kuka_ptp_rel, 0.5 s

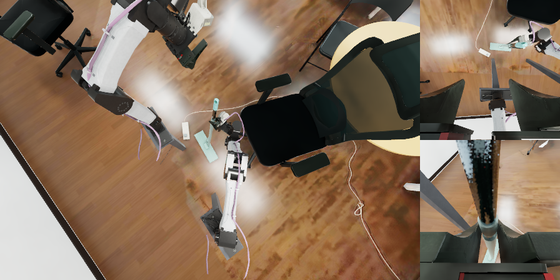R joints 47 184 119 50 -61 -6, 299 221 767, -31 94 -12, 95 30 -12, 27. L joints 12 85 109 -88 5 11, 269 360 1235, 45 2 -89, 1 -100 -2, 87. Camera 116 -16 1743, 10 14 -99, 83 -56 1

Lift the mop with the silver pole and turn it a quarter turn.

R: PTP_REL {A1 0.04, A2 -1.34, A3 -1.73, A4 0.05, A5 0.30, A6 -0.46}
R: GRIP(0.0)
